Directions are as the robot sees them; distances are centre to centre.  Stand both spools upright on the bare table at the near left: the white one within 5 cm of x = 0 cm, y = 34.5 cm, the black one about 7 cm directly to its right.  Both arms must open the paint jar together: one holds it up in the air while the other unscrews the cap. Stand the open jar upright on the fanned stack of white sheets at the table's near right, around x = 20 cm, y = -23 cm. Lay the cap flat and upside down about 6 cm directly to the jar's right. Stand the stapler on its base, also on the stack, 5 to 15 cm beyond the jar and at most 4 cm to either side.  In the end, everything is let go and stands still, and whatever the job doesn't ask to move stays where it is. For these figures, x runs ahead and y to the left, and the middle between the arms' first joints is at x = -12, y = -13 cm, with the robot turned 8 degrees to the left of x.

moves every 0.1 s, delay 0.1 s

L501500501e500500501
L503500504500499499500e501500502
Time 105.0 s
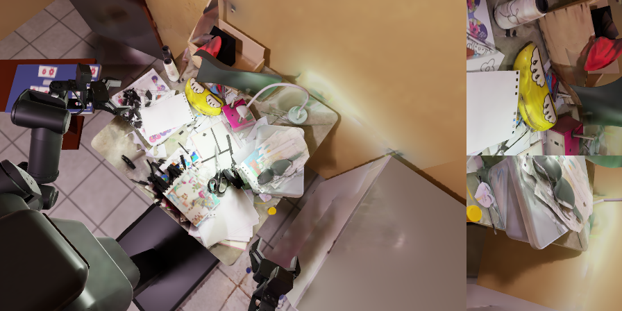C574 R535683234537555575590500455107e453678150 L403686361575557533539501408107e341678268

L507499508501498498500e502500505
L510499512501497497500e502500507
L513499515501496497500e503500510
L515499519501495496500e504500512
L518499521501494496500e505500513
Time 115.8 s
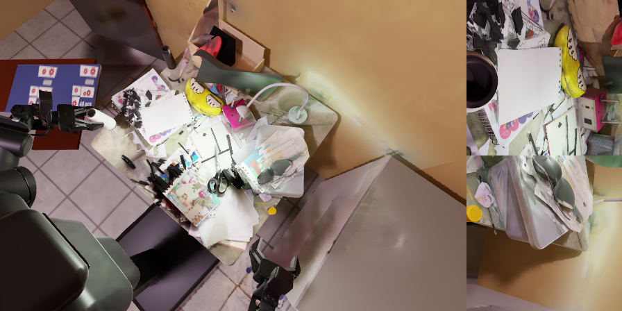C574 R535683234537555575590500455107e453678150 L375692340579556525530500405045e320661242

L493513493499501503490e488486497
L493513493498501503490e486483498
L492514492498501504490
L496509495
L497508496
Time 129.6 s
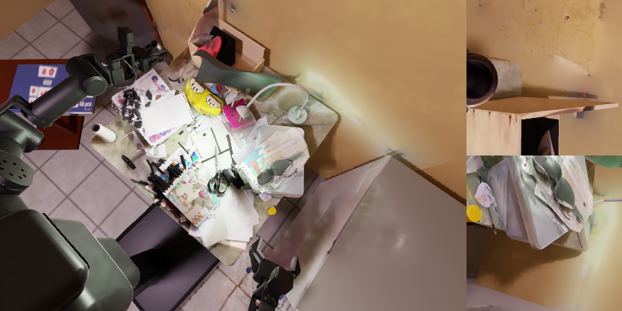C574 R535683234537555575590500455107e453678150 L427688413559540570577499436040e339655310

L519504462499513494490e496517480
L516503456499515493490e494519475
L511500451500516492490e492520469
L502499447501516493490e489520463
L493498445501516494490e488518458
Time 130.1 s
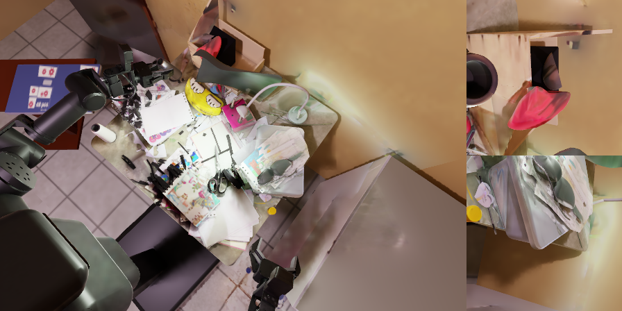C574 R535683234537555575590500455107e453678150 L436688391580531551555491417040e336663298

L483498445502515496490e486515454
L473499445503514498490e484511451
L465501445503513501490e483507448
L458503447503512504490e483502447
L453505448503511507490e484497447
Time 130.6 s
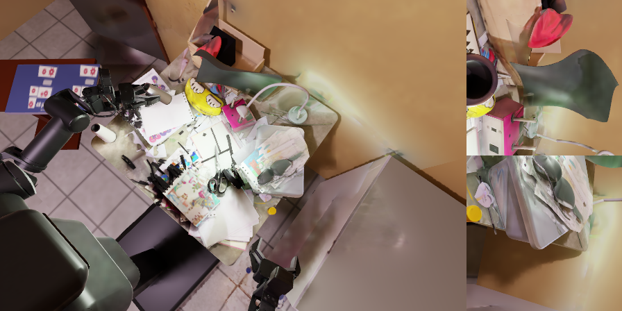C574 R535683234537555575590500455107e453678150 L425687362593526527529494404040e329669275

L449506450502509509490e484492448
L448507452501508511490e485488450
L449507454500508513490e488486455
L453506458499507513490e490485459
L458505464499505512490e492484465
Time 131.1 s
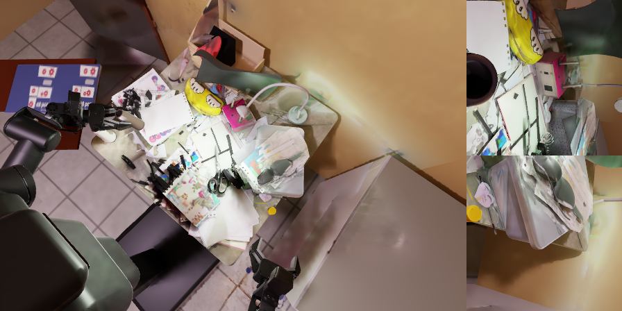C574 R535683234537555575590500455107e453678150 L401690337590543510511501401040e322665252

L464504470499504511490e494485471
L473502477499503509490e496489479
L484501487499501505490e498493487
L493501495e499497494
L498501498
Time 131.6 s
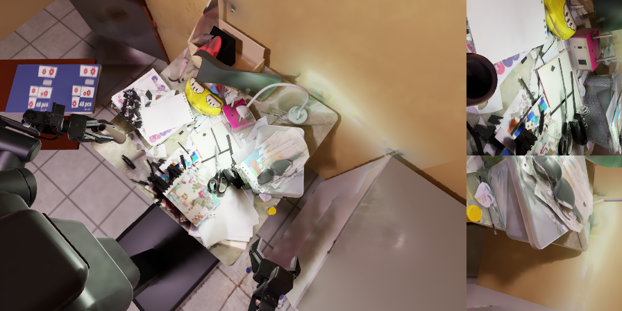C574 R535683234537555575590500455107e453678150 L388691325583556504505500400040e320660240

hold
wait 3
L497504498499492501490
L494508498499485502490
L494509496499483501490e500484472
L495508495499483501490e497480473
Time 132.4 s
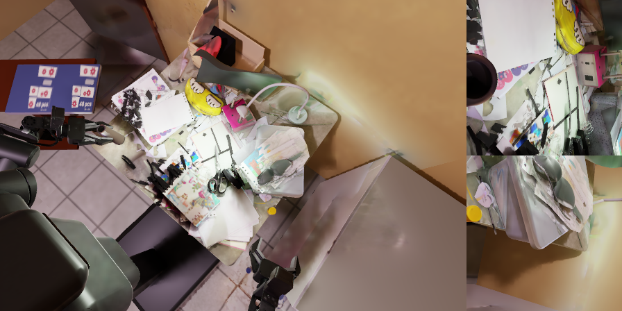C574 R535683234537555575590500455107e453678150 L386693325581557516519500402040e322658233

L493510492497483502490
L494509494498483502490
L495509495498483502490e504484477
L496509495498482501490e492474483
L495510492498483502490
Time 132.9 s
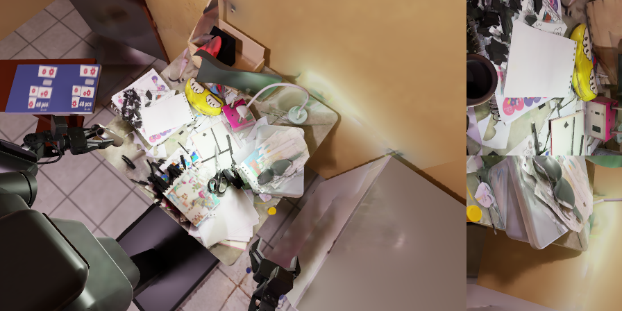C574 R535683234537555575590500455107e453678150 L383697324569560540550500414040e323651221

L494511492498484502490
L495510493498485501490e491477493
L496510493498486501490e492481496
L498507494498490501490
L500506496499493500490
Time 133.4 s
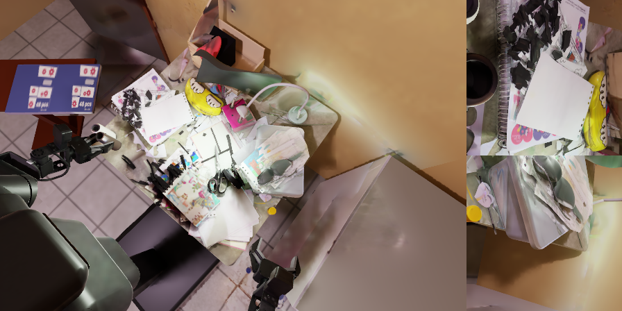C574 R535683234537555575590500455107e453678150 L379702322553563557573500431040e320640216

L499507498499494500490e494492503
L499507497499494500490e491491506
L499507497499495501490
L499507497499495500490
L499506498499495500490e491493507
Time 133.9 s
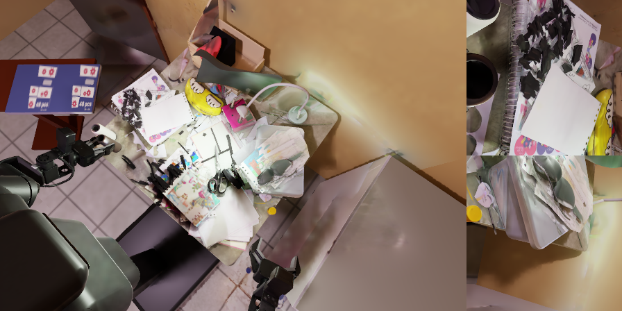C574 R535683234537555575590500455107e453678150 L378705321546564562580500440040e318637216

L500503499e485488513
L501504497
L500506499
L500506500e487492515
L501505500e484489519
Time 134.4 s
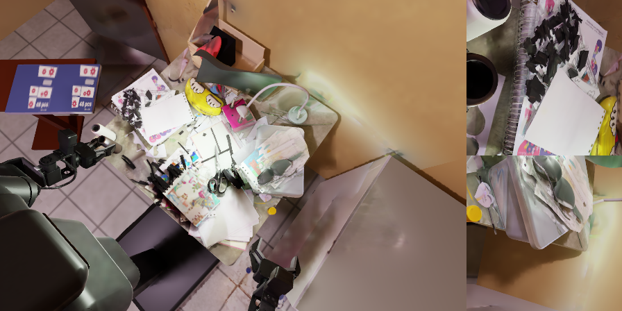C574 R535683234537555575590500455107e453678150 L378707321543564563583500444040e315635219

L501507497
L500507498
L500506500e489493516
L501505501e486491521
L500506497
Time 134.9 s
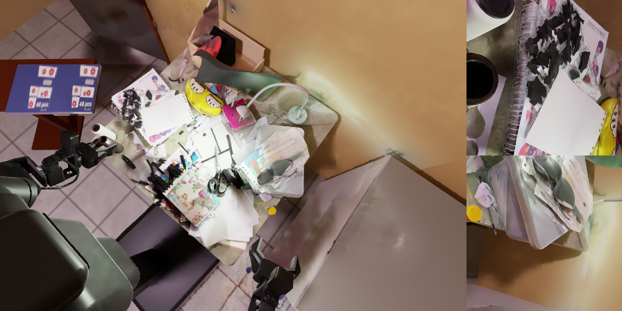C574 R535683234537555575590500455107e453678150 L378709322544564564583500444040e310632226

L500504498
L500502499e497498505
Le497498505
hold
L500501500500499500517
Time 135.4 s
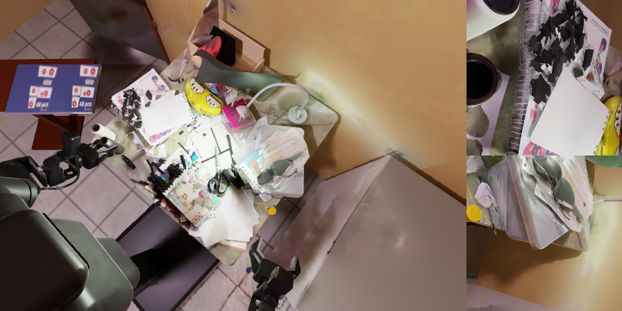C574 R535683234537555575590500455107e453678150 L378710321544564563582500443040e307630229

L500501500500499500517
L500500500500500500515
L500500500500500500505
hold
hold
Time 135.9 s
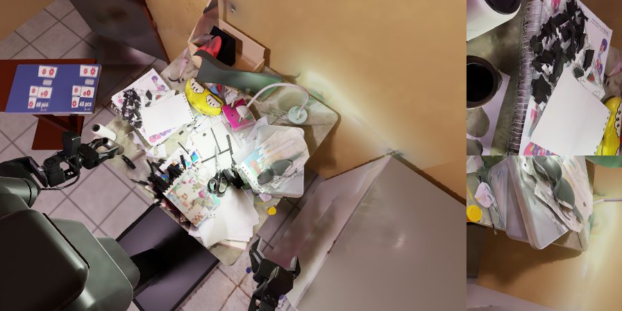C574 R535683234537555575590500455107e453678150 L378710321543564563583500443055e307630229

hold
L499494500
L499488499
L499485499
L498485499e491480510
L498486500e490479513
L500487498500504501500
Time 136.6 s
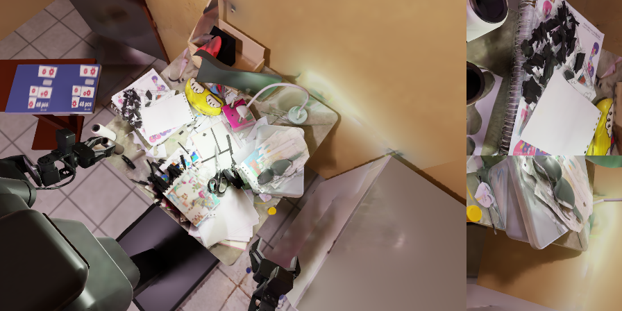C574 R535683234537555575590500455107e453678150 L378704321543564563583499444055e305624230

L500486499500507501500
L500485500500508500500
L499484500501507500500
L499491500501504501500e495483511
L500491500500508501500e494480515
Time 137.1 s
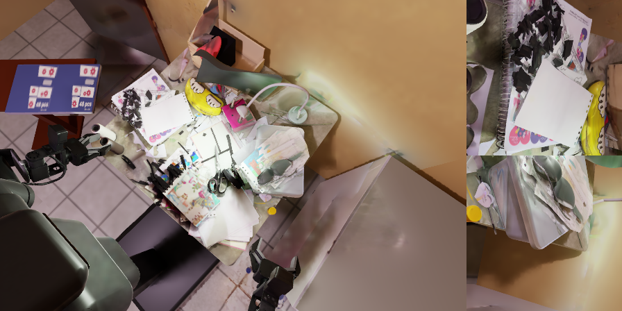C574 R535683234537555575590500455107e453678150 L378697321550564559577500436055e303615234

L501489499499514500500
L499487501500516501500
L499488501501515501500
L500488502501515501500
L499489502501515501500
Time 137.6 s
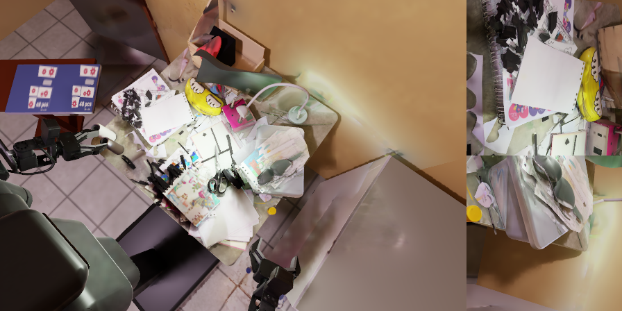C574 R535683234537555575590500455107e453678150 L379692320563564545559499419055e301607240

L499493502501509501500
L498498501
hold
hold
hold
R501504504497496500490 L504499498500504500491
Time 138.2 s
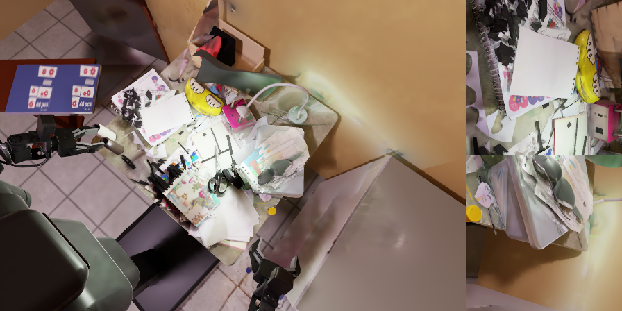C574 R535683234537555575590500455107e454678150 L379689320566564538550500413055e300604243

R501508509493492501490 L508498497500507499491
R502510511492491501492 L509498498500508499493
R502506508495494500500 L506499499500505499500
R501507508495494501490 L506499499501505499500
R501509510493492501490 L508499497501506499500
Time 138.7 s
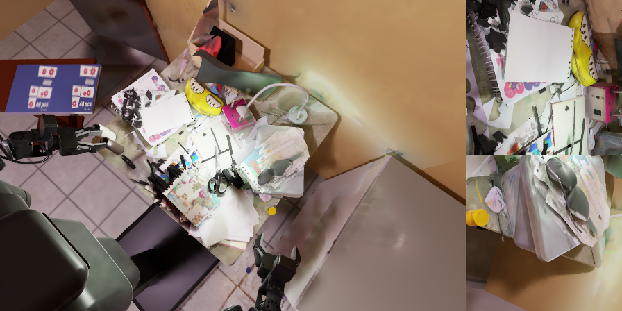C574 R535687237528563572594497466096e465676148 L382688319571563531541500409046e300604246

R502509511492490501492 L510498497500507499500
R501506507494493501500 L507499498500505499500
R502506507494494500490 L506498499501505499500
R501509510493492501490 L508499498500506499500
R502510511492491501493 L509498498500507499500
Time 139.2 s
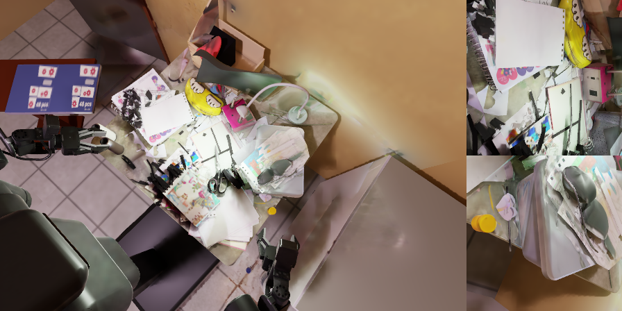C574 R536691241518572567598496479082e478672147 L386688317575562524531499405046e299605250

R502506508495494501500 L506498499501505499500
R501506508495494501489 L506499499501505499500
R501508508494492501489 L508499498500506499500
R502508508493492501493 L508498498500506499500
R502507508494494500500 L507498499501506499500
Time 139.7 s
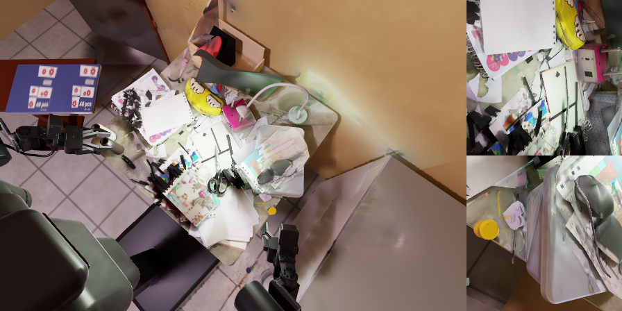C574 R536695246508579561600496493068e491666148 L390687316578561516521499402046e298606254

R502506507495494500489 L506499499501505499500
R501506507495494501489 L506499499500504499500
R502505506495495501492 L505499499500504499500
R501504506496495500500 L505498499501504499500
R502504505496496500500 L504499500501504499500
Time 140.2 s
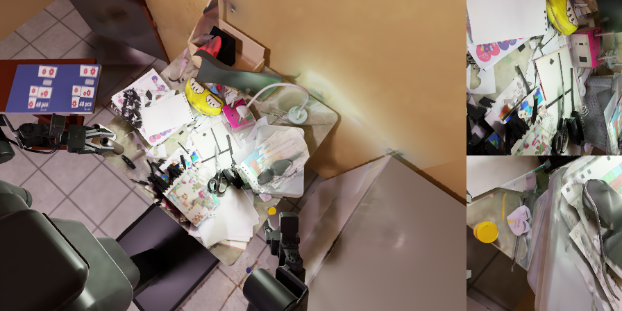C574 R537698249501584554600497503057e500661152 L392687315580559509512499401046e298608258

R501504504497496501500 L504499500500503499500
R501503503498497500500 L503499500
R501503503498497500490 L503499499500502500500
R501503503497497500490e511491504 L504499499500503500500
R502503503497497500493e512490505 L504499499501503499500
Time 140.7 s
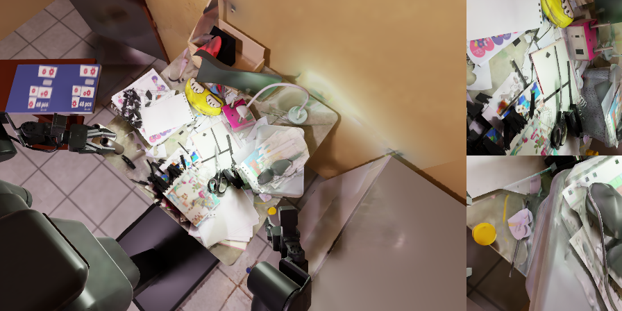C574 R537700251497587550600498509051e504658154 L394686314581559506507499400046e298608260

R503502503497497500500 L503500500501503499500
R502503504497497500500 L503500499
R501503504497497500500 L504499499500502500500
R501503504497497500500 L504499499500503500500
R502502503497497500500 L504499499500503499500
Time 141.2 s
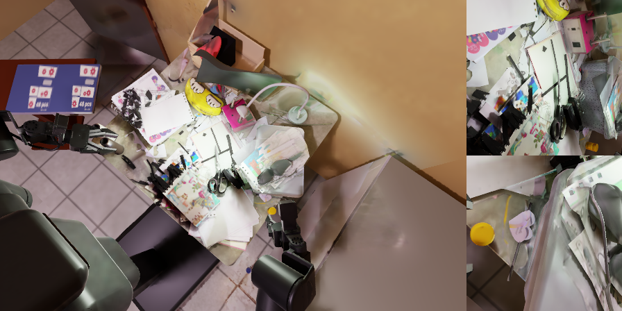C574 R537702252494589545599499515047e509655157 L396686314581558502503500400046e298609262

R502502503497497500500 L503499500500503499500
R503502503498497500500 L503500500
R502501502
hold
hold
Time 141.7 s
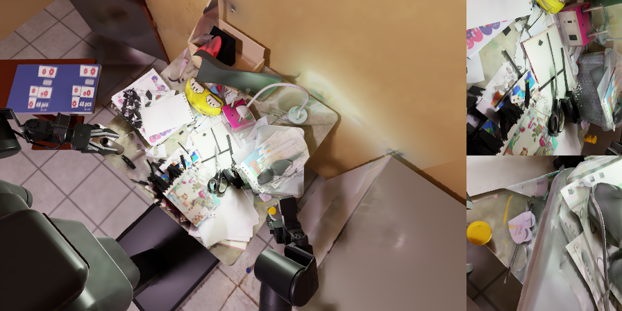C574 R537703254492591542598500519047e511653159 L397686313582557499499500400046e298610264

hold
R499511503
R497520507
R493522507
R495518505
R497515505
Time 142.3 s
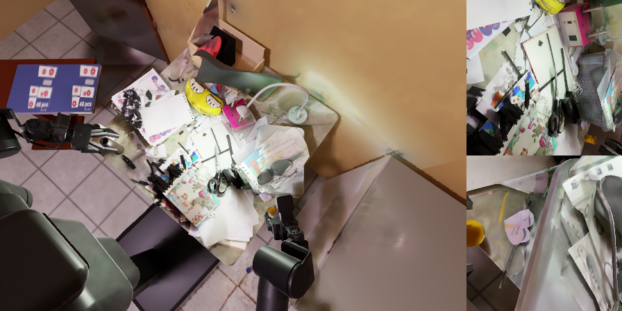C574 R537709256492591541598500519047e510656161 L397686313582557500499500400046e298610264

R497512504
R497510503
R498507502
R498507502
R498506503
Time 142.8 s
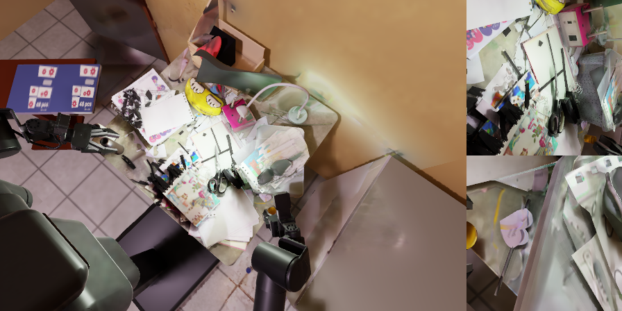C574 R536713258492591541598500519047e508658162 L397686313582557500500500400046e298610264

R498507503
R499506503
R499506502
R500503502500501500460
R499501501500501500460
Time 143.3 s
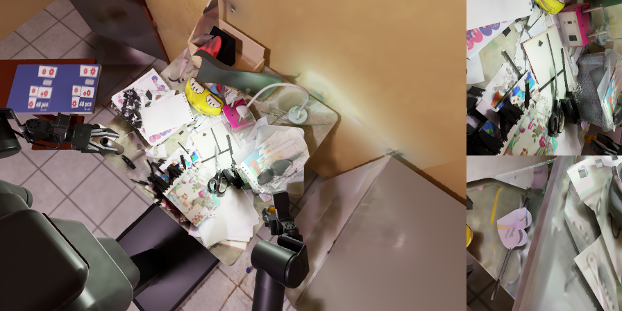C574 R536716259492591541598500519041e508659163 L397686313582557500500500400046e298610264

R499501501500500500466
R499500501500500500474
R499500501500500500474
R500500500500500500474
R500500500
R499500500
R500500500
R500500500
R495486496
R490472492
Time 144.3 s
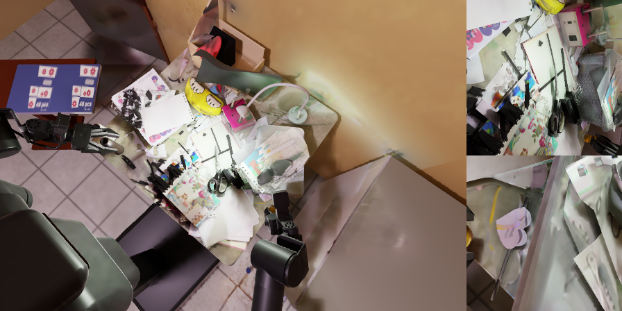C574 R535716258492591541598500518027e507659163 L397686313582557500500500400046e298610264

R478466493505498501490
R466469495509496502490
R462481496509496502490
R464488498509496502490
R466492499509496503490
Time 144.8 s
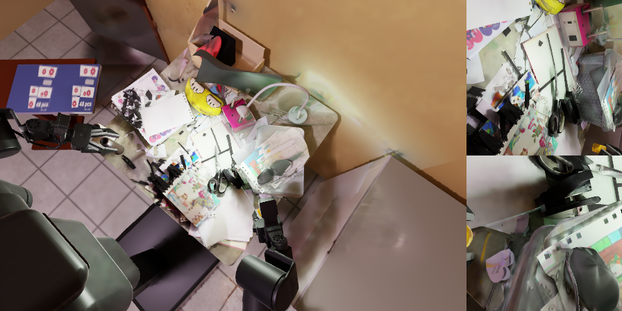C574 R521702257488586550597500523027e503659155 L397686313582557500500500400046e298610264

R467491499509496503490
R468492499508496502490
R471493499507497502490
R480495499505498502490
R484496500504498501490
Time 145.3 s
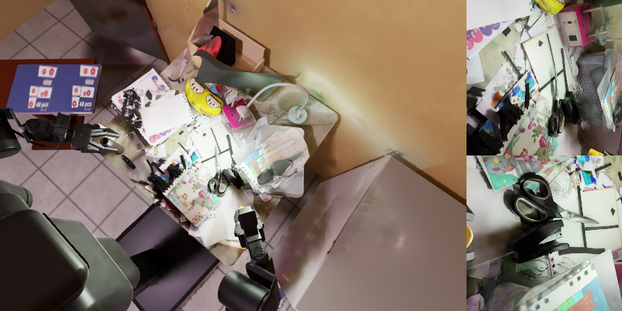C574 R506698257481577561595499530027e494663147 L397686313582557500500500400046e298610264

R486496500504498501490
R487496500503499501490
R490497499502499501490
R491497500502499501490
R493498500
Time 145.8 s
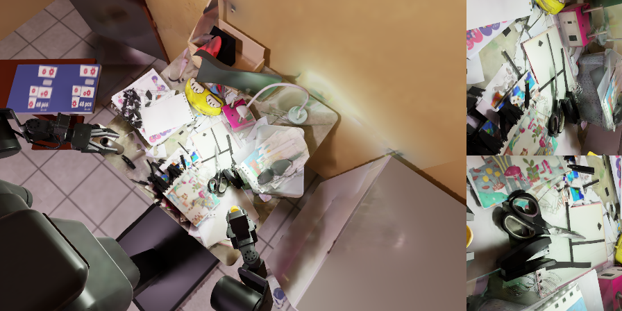C574 R500696257479573565595499532027e489665144 L397686313582557500500500400046e298610264

R494498500502499500490
R494498500
R494499500502500501490
R495498500
R497499499
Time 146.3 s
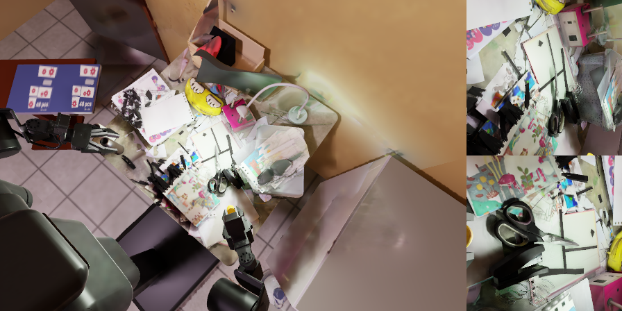C574 R497695257477571567594499533027e487665143 L397686313582557500500500400046e298610264

hold
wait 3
Le500501499
L502502500500499499500e500505499
L506505499499498498500e500511498
L509508499499497497500e500518498
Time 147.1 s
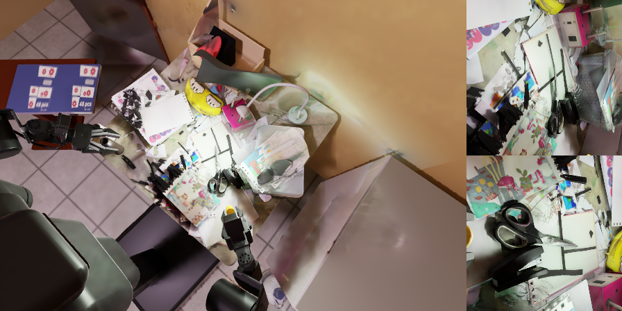C574 R496695257477571567594499533027e487665143 L398686313582557500500499400046e298612264

L514509499499497496500e501524498
L518511498498497495500e502529498
L523512497497497493500e504534499
L529512495497497493500e507537500
L535512493497498493500e509540502
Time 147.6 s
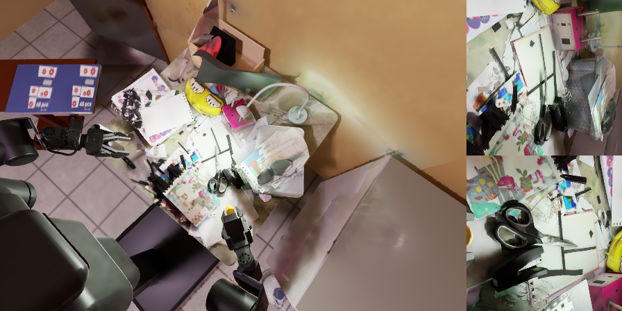C574 R496695257477571567594499533027e487665143 L406692312587550503506496400046e300625263

L541511490497499492500e513542505
L546510487497500492500e516544508
L551508483497502492500e520544510
L556504480498503492500e524544514
L559502477499505492500e527542517
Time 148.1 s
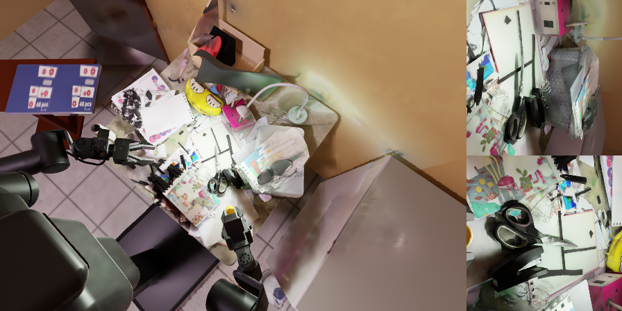C574 R496695257477571567594499533027e487665143 L428698306592539501506490401046e307646267

L560498472499507493500e530539520
L559496470500508494500e533536522
L558493467502509494500e535532525
L555492465504510495500e536528527
L551492462505512496500e537523528
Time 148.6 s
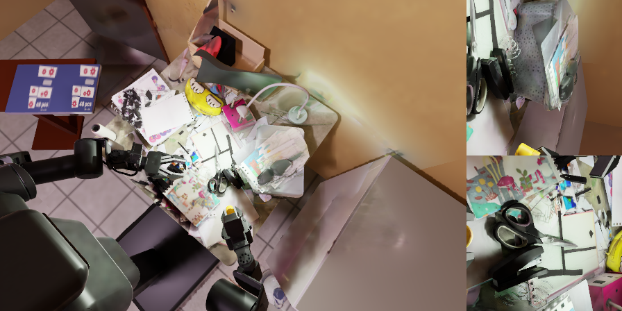C574 R496695257477571567594499533027e487665143 L457697292595529490492491401046e323663277

L546492462506512497500e537518528
L540493464508511498500e536514528
L534494465509511498500e535509528
L529497468510510499500e533505527
L524500472510510500500e531502526
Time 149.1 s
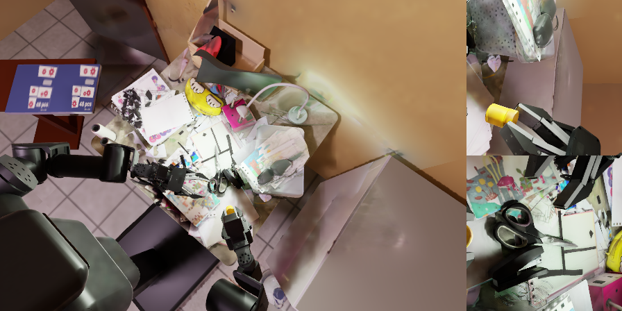C574 R496695257477571567594499533027e487665143 L477695274593528476474504404046e340671290

L519501475510509500500e528499523
L515502480510508500500e525497521
L511503483509507500500e521496518
L509503488509505500500e518496516
L506504491507504500500e514496512
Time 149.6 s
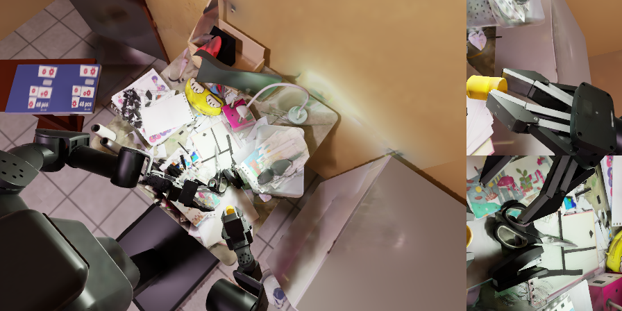C574 R496695257477571567594499533027e487665143 L485696263589534469461520410046e353671301

L504503494505504500500e510497509
L502502497503502500500e506498505
Le502499502
hold
hold
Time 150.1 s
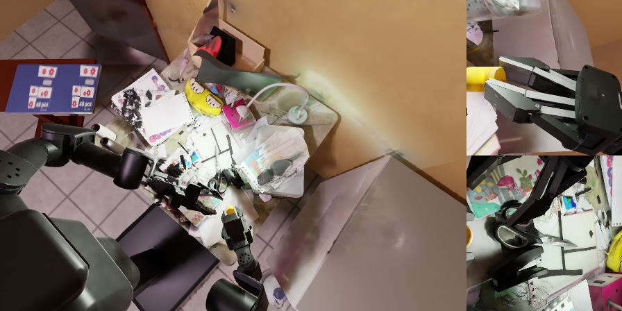C574 R496695257477571567594499533027e487665143 L487697261588536467457525413046e357670304

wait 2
L504501498
L508503497
L511503495
L510502496
L508502496
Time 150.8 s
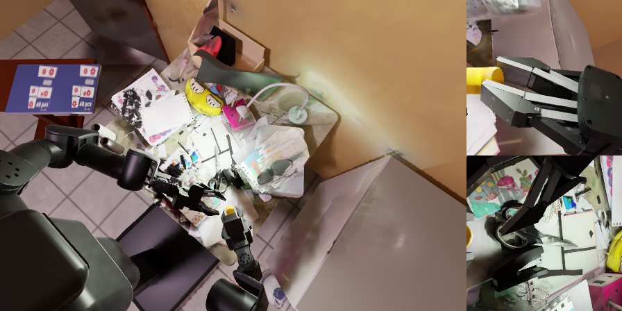C574 R496695257477571567594499533027e487665143 L489699260588536468458525413046e359671303

L506501497
L505501496
L506501497
L506502497
L506502497
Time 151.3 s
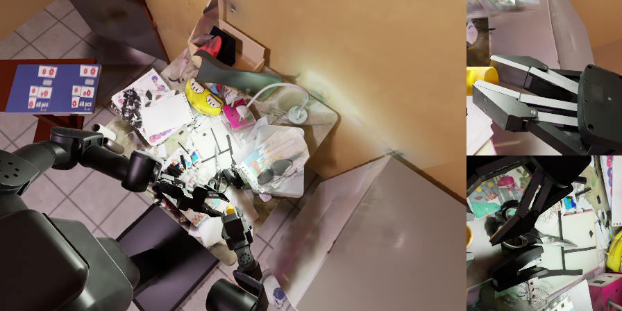C574 R496695257477571567594499533027e487665143 L492700259588536468458525413046e362672302

L505501496
L505501497
L505501497
L504500497
L504500497
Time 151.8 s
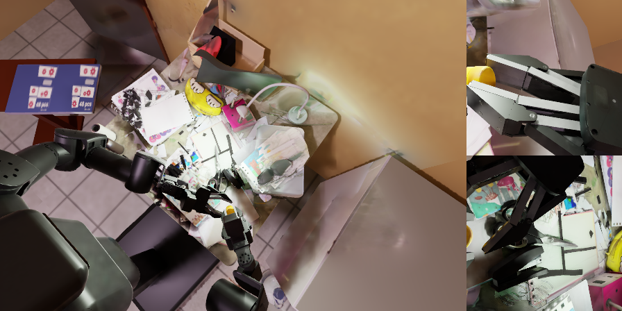C574 R496695257477571567594499533027e487665143 L494700259588536468458525413046e365673301

L504501498
L505501497
L505501496
L505501496
L505501497
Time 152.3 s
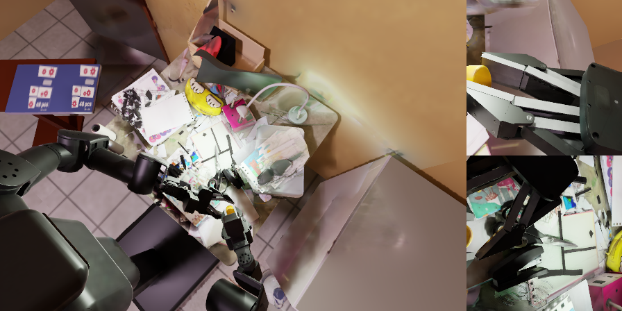C574 R496695257477571567594499533027e487665143 L496701258588536468458525413046e366674301

L503500498
L502500498500500500460
L501499498500500500460
L501499498500501499466
L501499499500500499474
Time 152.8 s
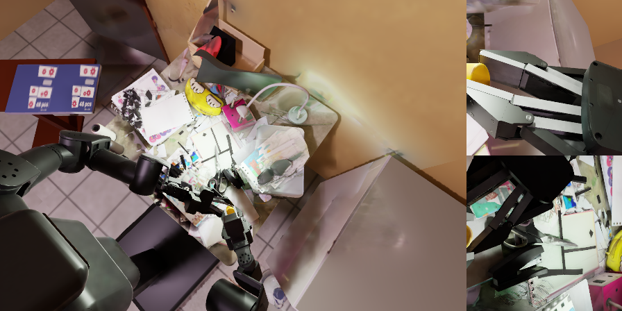C574 R496695257478571567594499533027e487665143 L497702257587536468457525413027e367674300

L500499499500500500474
L500499499500500500474
hold
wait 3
R500500500501491497490
R500500500502484494490
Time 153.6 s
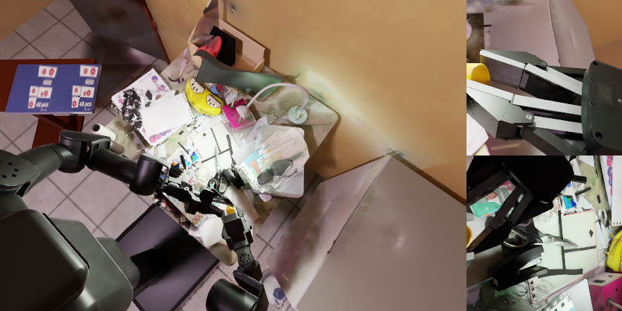C574 R496695257477571567594498535027e488664142 L497702257588536468458526413027e367674300

R500501499502481494490
R499501499501481494490
R500501499501481493490
R499501500502481493490
R500501500502481494490
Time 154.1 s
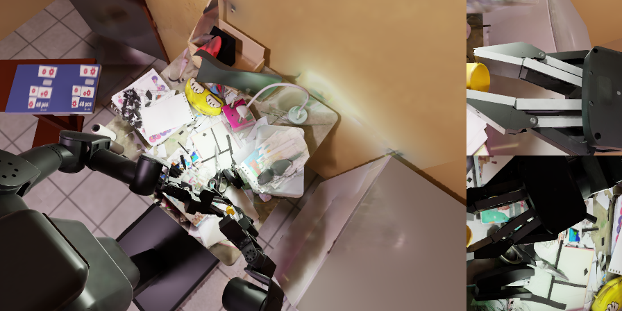C574 R496695257464572559576486564027e497656141 L497702257588536468458526413027e367674300

R500501500502481494490
R500500500502482493490
R500500500502482493490
R500500500502481494490
R500500500502481494490
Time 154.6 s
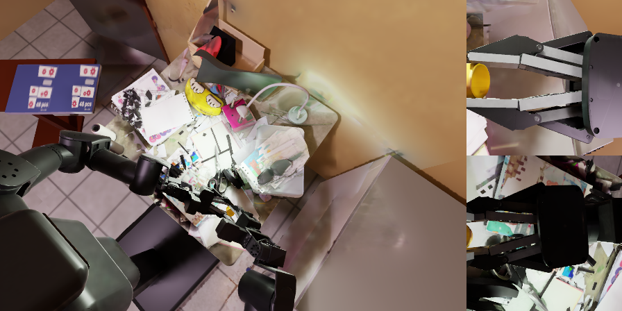C574 R496695256454575548548476584027e504653145 L497702257588536468457526413027e367674300

R500500500502481494490
R500500501502482494490
R500500501502482493490
R500500501502481493490
R500499501502481494490
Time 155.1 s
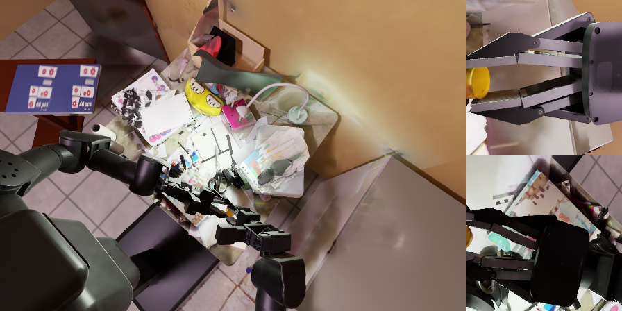C574 R496695255449580533513469594027e508654153 L497702257587536467457525413027e367674300

R500499501503481494490
R500499501503482494490
R500499501502482494490
R500498500502481493490
R501498500502481493490
